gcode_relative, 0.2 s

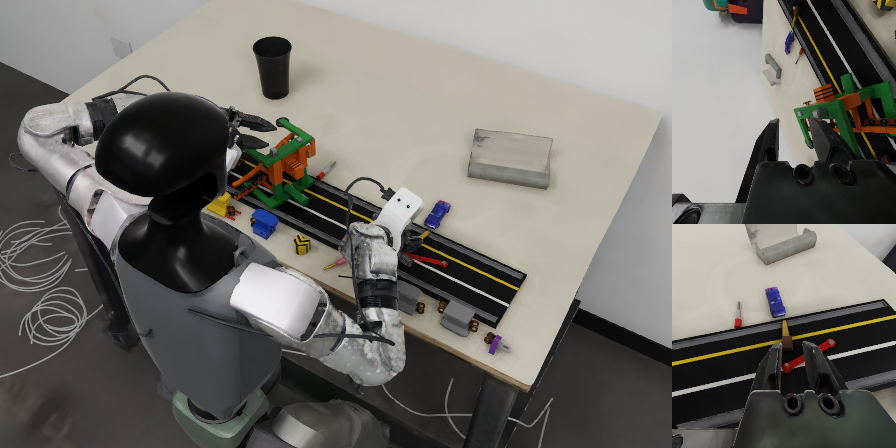R 360 -129 45, 80 -15 -58, -20 -98 -1, 22. L 320 143 174, 71 -54 -45, -29 36 -89, 32. Camera -354 -464 923, 56 39 -73, 57 -82 0

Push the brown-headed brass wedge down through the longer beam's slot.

T1 G91 G1 X0.2 Y0.7 Z1.0 A0.1 B-0.2 C0.2 S22.5
T2 G91 G1 X-4.5 Y-2.4 Z-3.1 A-7.8 B2.3 C3.0 S32.7
